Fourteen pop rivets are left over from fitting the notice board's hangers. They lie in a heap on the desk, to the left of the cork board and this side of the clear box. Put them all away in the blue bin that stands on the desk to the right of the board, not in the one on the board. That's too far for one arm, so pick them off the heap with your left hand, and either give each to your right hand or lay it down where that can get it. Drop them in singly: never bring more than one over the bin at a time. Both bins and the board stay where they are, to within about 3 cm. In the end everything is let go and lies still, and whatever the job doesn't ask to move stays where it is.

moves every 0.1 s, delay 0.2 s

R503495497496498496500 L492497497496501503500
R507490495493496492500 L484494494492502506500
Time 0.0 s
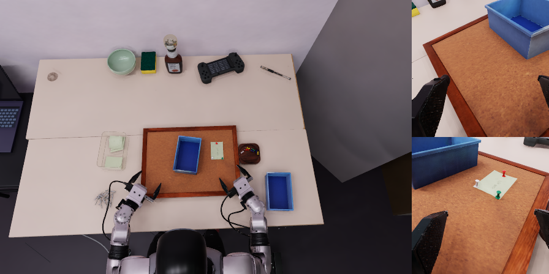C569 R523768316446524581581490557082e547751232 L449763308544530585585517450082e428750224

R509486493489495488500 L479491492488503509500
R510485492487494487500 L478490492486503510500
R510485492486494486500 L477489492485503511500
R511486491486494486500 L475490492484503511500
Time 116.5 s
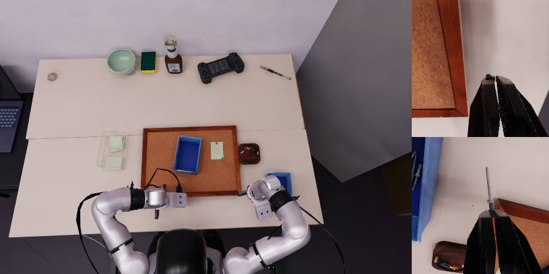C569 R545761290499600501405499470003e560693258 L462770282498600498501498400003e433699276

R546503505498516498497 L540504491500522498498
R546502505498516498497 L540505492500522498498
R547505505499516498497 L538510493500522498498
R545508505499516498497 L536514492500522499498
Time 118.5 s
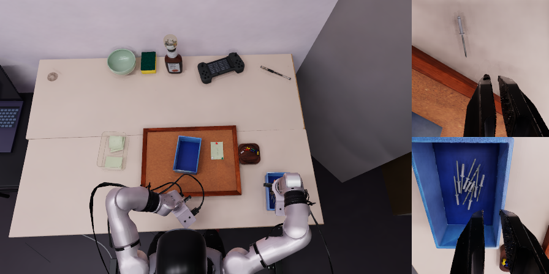C569 R563761293501600501400501498015e561695258 L472770282500600500422500437007e442691277

R459502493499488500500 L466499503498510501500
R458503492499488500500 L465500504498510500500
R459505491499488500500 L465501505498510500500
R459506491499489500500 L465501505498510501500
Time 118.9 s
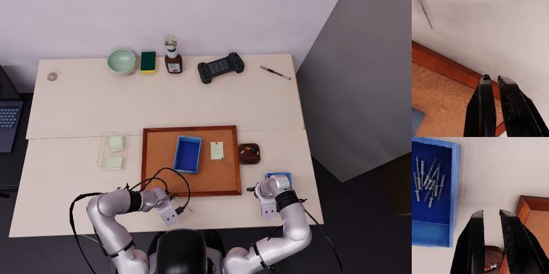C569 R549761291501600501401501483015e561694258 L460769284500600500416500446007e432689272

R459506491499489500500 L465501505498510501500e475509484
R460506491499489500500 L464500505498509501500e475512484
R461506492499490500500 L466500507499510500500
R461506492499489500500e480496521 L468499508500511500500
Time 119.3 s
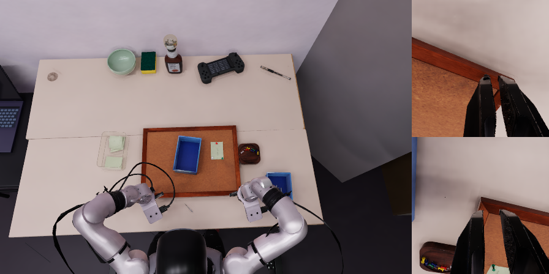C569 R534763288501600501405501468015e557693263 L447769287500600499412499453007e424689266

R460505493500489500500 L467500507499510500500
R462506492499490500500 L466501505498509500500
R462507492499491500500 L465501505497508500500e493510497
R460506493500490501500 L464501506498508500500e494512499
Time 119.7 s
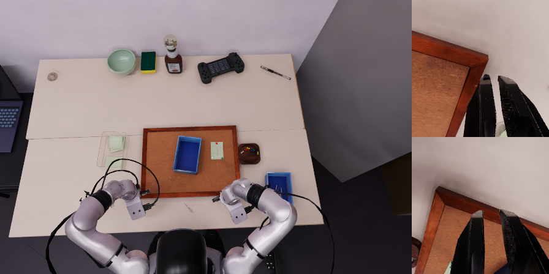C569 R519764286501600501412501453015e550692270 L434768291500600500407500464007e418692262

R460505493500490501500 L466499509499508499500
R461505493499490500500 L472497509500509499500
R465505494499491500500 L476499505499507500500
R470504497500493501500 L482500503499506500500
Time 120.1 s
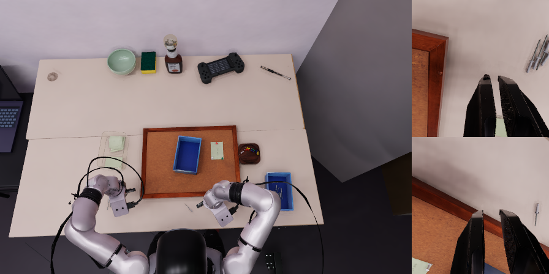C569 R505766283501600500419501441015e539693277 L422768293500600499404500473007e417695261

R476503498500495501500 L486501502499505500500
R484502499500497500500 L491501501499504500500
R487502499500497500500 L492501501499503500500
R488502499500497500500 L492501501499503499500
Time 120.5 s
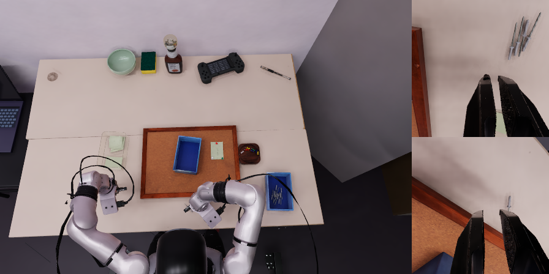C569 R494767281500600500426500433015e530694280 L415768295499600500402499480007e417696263

R488502499500497500500 L491502501499503499500
R490502499500497500500 L491502501
R491501499 L492502501498502500500
R491501499500497500500 L493501500
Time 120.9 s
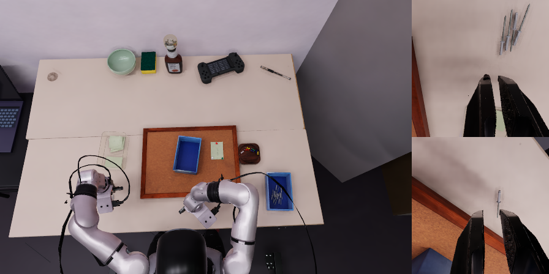C569 R490768280500600500428500430015e526695281 L412768296500600500401500483007e418697264

R491501499 L493501500499502500500
R492501500500497500500 L493502499
R495501500 L495503498
R498500501 L497503498
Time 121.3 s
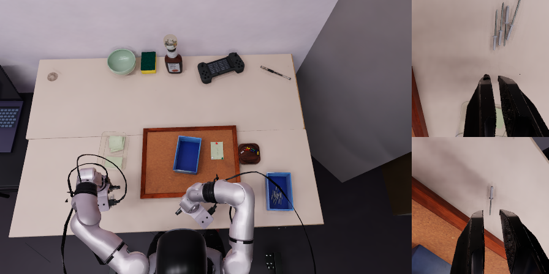C569 R487768280501600500431500428015e523695281 L410767297500600500401500486007e419698265

L499502498
L499502498
L500502498
L499502498
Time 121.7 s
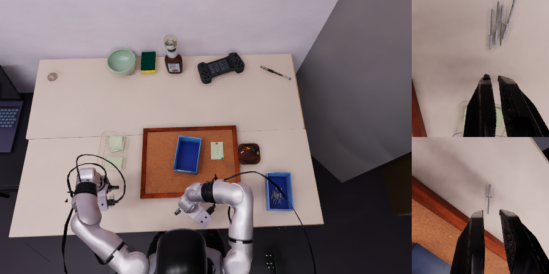C569 R487768280501600500431501427015e522695281 L409767297500600500401500486007e419698265

L500502498
L500502498
hold
hold
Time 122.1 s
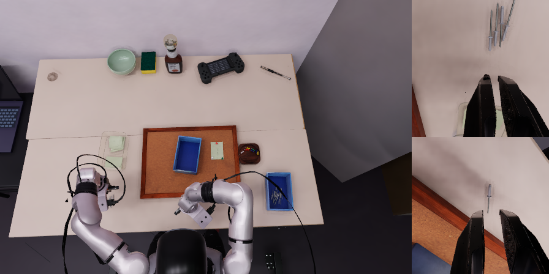C569 R487768280501600500431500427015e522695281 L408768297500600499401500486007e419698265

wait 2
L500511500
L500521500
L500526502
L500525504
R500511499500501501500 L500518505
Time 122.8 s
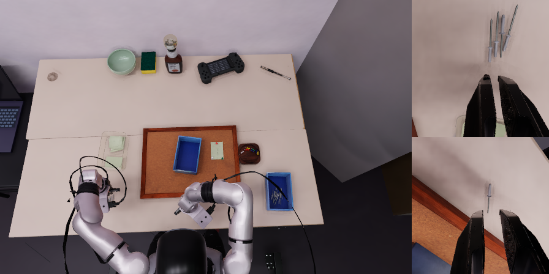C569 R487768280501600500432501427015e522696282 L408773295500600497401500487007e419701266

R500522498500502500500 L500512505
R501528498500503500500 L500505505
R502528499501503499500 L500502504
R502522501501503500500 L501500498
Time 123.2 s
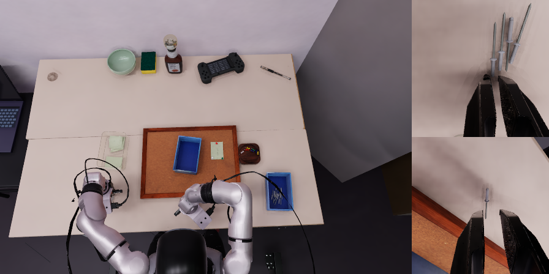C569 R486773279500600499431499428015e521699282 L408780295500600497401499486007e419705267

R502517501 L502500493
R502511502 L503500489
R502507500 L504501487
R502505500 L503502492
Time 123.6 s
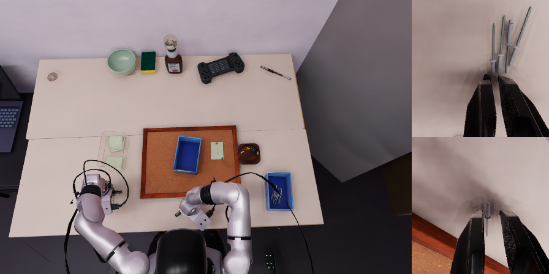C569 R486780279500600500429500429015e520704283 L408780294500600499401500486007e418705266

R502505500 L503503497
R502504500500501499484 L502502499499501500494
R502504500500501499484 L502502499499500500494
R505500502 L503498500
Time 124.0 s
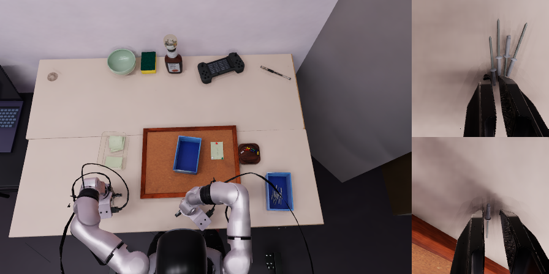C569 R486780278499600499430499429010e520704283 L408780292499600500401499486005e416703264

R505496502 L503495501
R505485501 L503484501
R503476498 L501474503
R501470496 L500468501
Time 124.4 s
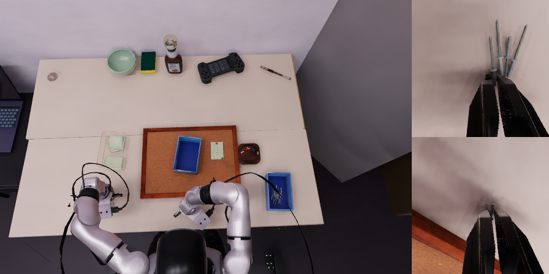C569 R486779280500600501429501429004e520703283 L409779292499600498401499486004e417703264

R501469494 L500468497
R501480494 L499480497
R501492494 L500492497
R501500496 L499498499
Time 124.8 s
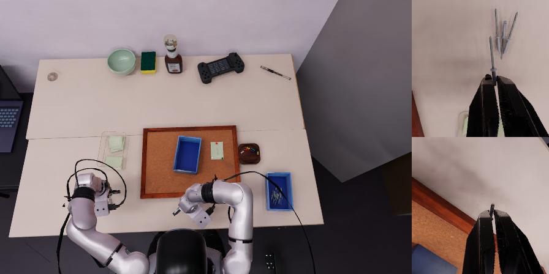C569 R486769280500600502429501430004e522696282 L409769293500600500401500485004e416697262

R501500498 L500498501
hold
L500498502
L500499501
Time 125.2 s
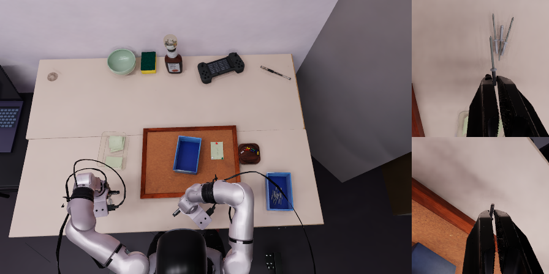C569 R486768279500600501429500429004e522695281 L409768292500600498401500485004e416697261

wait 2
R514499502500506500496 L513500498
R527498504500511500496 L527500496500499500497
R537498504500517500496 L540501493500497498497
R539498503500518499496 L543502492500496497497
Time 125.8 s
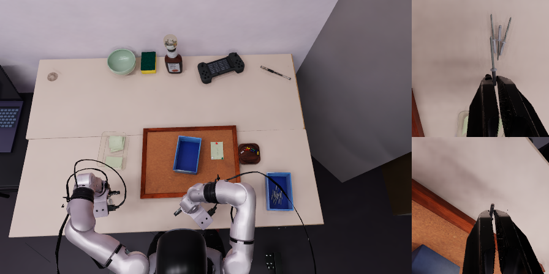C569 R489767280499600500426500433004e526695281 L410767292498600498401497486004e416696261

R540498503500520499496 L543503491500496497497
R540499502499520499496 L543503490499496498497
R541499502499518499496 L543503490499496499497
R541498502499515499496 L543503490499496499497
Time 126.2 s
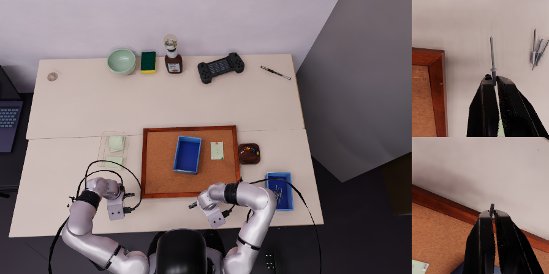C569 R503765283499600501412499453004e539693277 L424768290499600499401499483004e415694259

R540498503499512498496 L542502490499496498497
R540498503500511498496 L542502490500496498497
R541498504499512498496 L543501490500497498497
R542498505500513499496 L542501490500497499497
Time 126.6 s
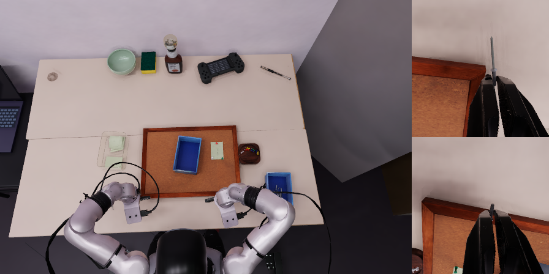C569 R517764284499600500404499473004e551692269 L438769287499600498402498479004e417694261

R542498505499513499496 L542501490500497499497
R542498505499512499496 L542501491500496499497
R541499505499512498496 L541501490499496499497
R542499504499515498496 L539503489499495499497
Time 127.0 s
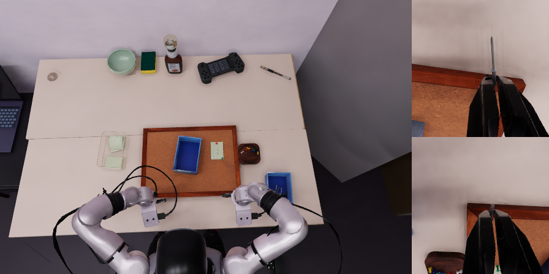C569 R531762286499600501400499490004e558692261 L452769284499600499403499478004e422694267

R542500505499518498496 L538504489499495499497
R542500505499520499496 L538505489499495499497
R542501505500521499496 L538505489499495499497
R543502504499521499496 L538505489499494499497
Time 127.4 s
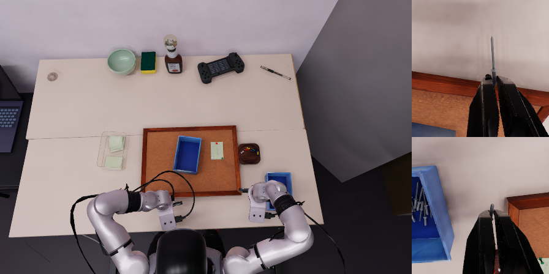C569 R546762288500600500401499510004e562693256 L466770282499600500403499475004e431696274

R543502505499521499496 L538505490499494499497
R543505505499522499496 L536510492499494499497
R541507505499522499496 L534514494499494499497
R531517504500522499496 L523515496499494499497
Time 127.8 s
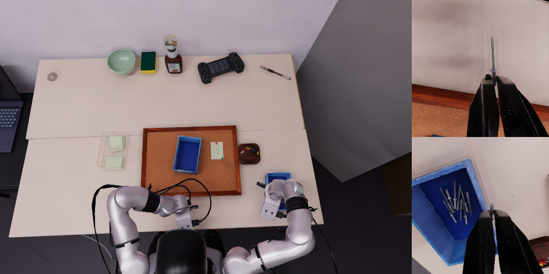C569 R560762290500600500407500536004e563694254 L480773278499600499404498472004e443700279

R522525503500522499496 L513515498500494499497
R511525502501520499496 L505510499500495499497
R507521502501519499496 L502507498499496500497
R504511502501512499514 L501503498499498500514
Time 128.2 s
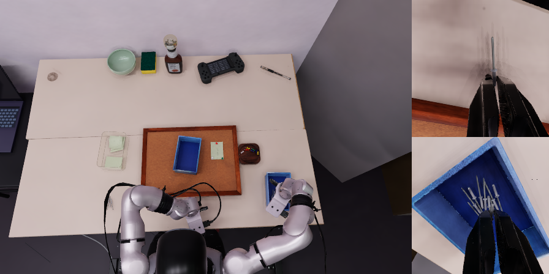C569 R569769291500600499419501558004e562697258 L487778277499600499406499466004e451706281

R503506500499506499512 L501502497499499500506
R503490499499496499508 L498493497499502499500
R503478498499491499500e503495492 L496486497499504499500
R495473495499485498500 L485481497498506499500
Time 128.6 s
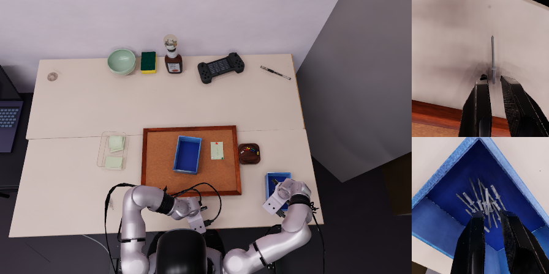C569 R569772292499600501426499568015e562699258 L487779278498600500407498464010e451706281

R485474495499482498500 L476482497498508499500
R471484494499481499500 L467486498498508500500
R465495492498483499500 L464492497498509500500
R463501492499486499500 L465494497498508500500
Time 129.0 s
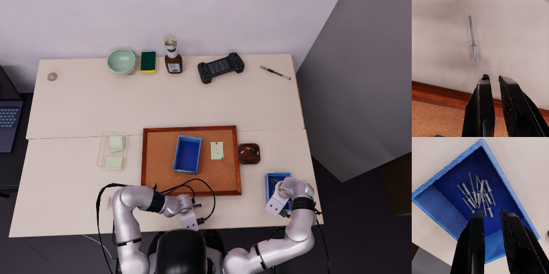C569 R566762291499600501416499555015e563696255 L480773280499600500405499467008e443701279

R461501494500487499500 L464496498498508500500
R459501494500487500500 L464496498498508500500
R460501494500488500500 L464497498498508500500
R459502494500487500500 L464498498499508500500
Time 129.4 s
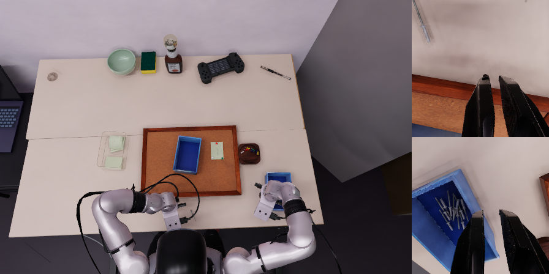C569 R553762288500600500408500539015e564695253 L466770281499600499404499473008e431696274

R458503494500487500500 L463500500499508500500
R459503495500487500500 L463500501499507500500
R460503495501488500500 L463500501498508500500
R460504494501488500500 L462500501498507500500
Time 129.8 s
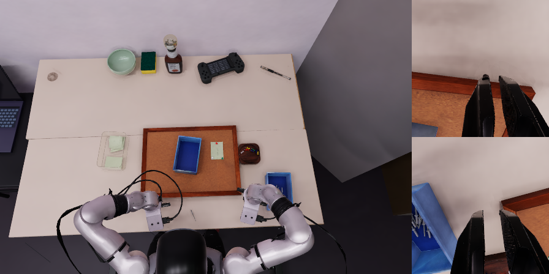C569 R538763286500600500403500523015e562694256 L453769282500600500402500480008e422693266

R461504494500488500500 L462501501498507501500
R461505493500488500500 L462501501498506501500
R461505494500489500500 L461500502499507500500
R461505494500489500500 L462500502499506500500
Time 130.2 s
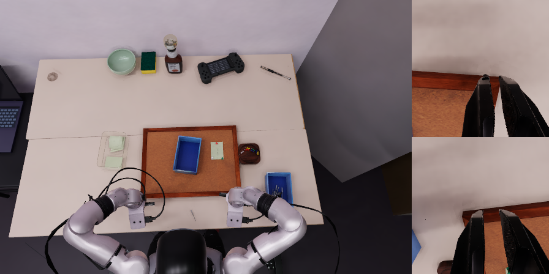C569 R524764284500600500400500507015e556693264 L440769283500600499401500487008e416693260

R461505494500489500500 L461500502499506500500
R461505494501489500500 L461500502498506500500
R462505495501489501500 L460501501498505501500
R466504496501488501500 L463500502499505501500
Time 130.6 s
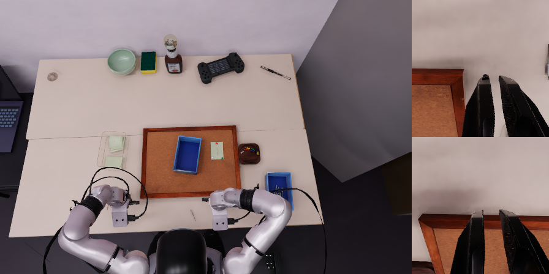C569 R510766281501600500400501491015e547694273 L426768285500600500400500494008e414693256

R471503497500489500500 L468500501499505500500
R476502499500490500500 L474500501499505500500
R485501500500494500500 L483501500499503501500
R488501500501495501500 L486501500
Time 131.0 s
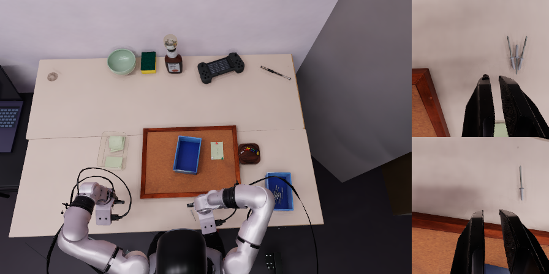C569 R498767279500600500403500475015e537696279 L414768286501600500400501501008e413694255

R488501499501496500500 L489502500499502500500
R487502499501495500500 L488502500
R489501500500496500500 L489502499
R491501500 L490502499499501500500
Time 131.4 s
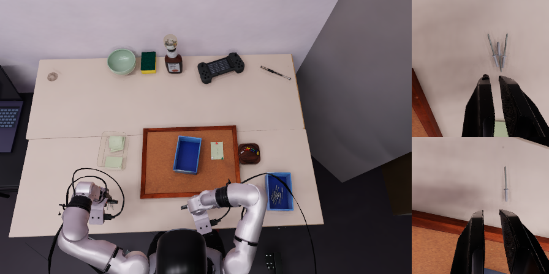C569 R493768278500600500405500468015e532697281 L409768287500600500400500503008e413694255

R491501499500497500500 L491502498
R491501499501497500500 L490502499499502501500
R492501500501497500500 L492502499
R495500501 L494503498
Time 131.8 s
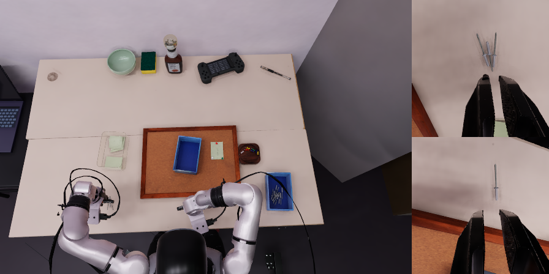C569 R490768278500600500406500465015e529697281 L406768287501600500400501504008e413695256

R498500501 L497503498
L498503498
L499502498
L499502498
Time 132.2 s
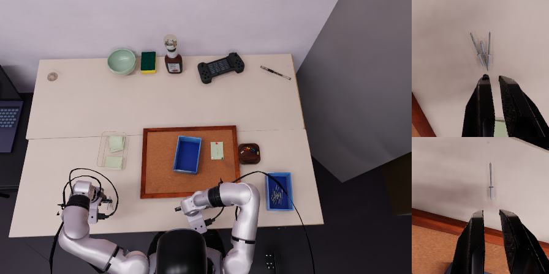C569 R489768278501600500407501463015e527697282 L405768287500600500400500506008e413695256

L499502498
L499502498
hold
hold
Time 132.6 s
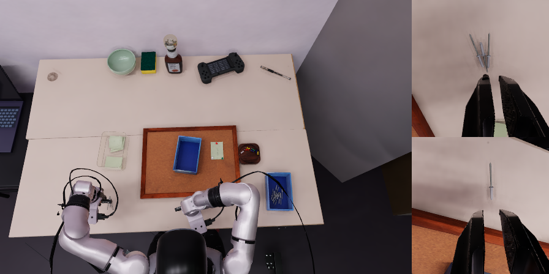C569 R489768278501600500407501463015e527698282 L405768287500600499400500506008e413695256

hold
L504503488500492500500
L509506476500484500500
L515513474500482497500
L516518479499486497500
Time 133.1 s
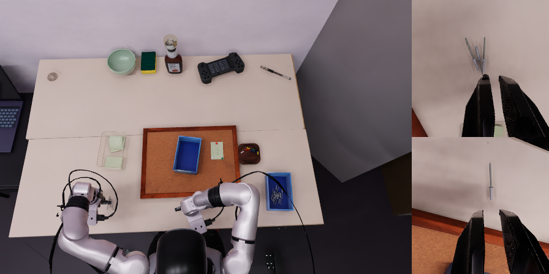C569 R488768278501600500407501463015e527698282 L404769285498600499400498500008e413695255

L510522490500492498500
L507524495500496499500
R498510501500497500500 L503520500
R496521501500495501500 L503514502
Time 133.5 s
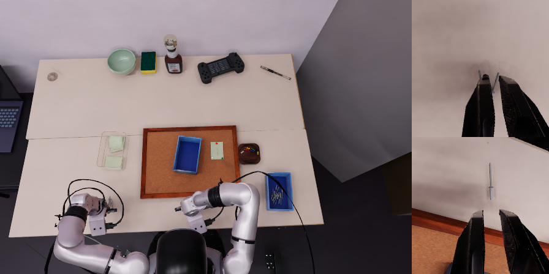C569 R488768278501600500407501463015e527698282 L407775277500600497401499485008e410697250

R497528502500495500500 L502507502
R500528503500496499500 L502503501
R501522503 L501501507
R503517503 L499500514
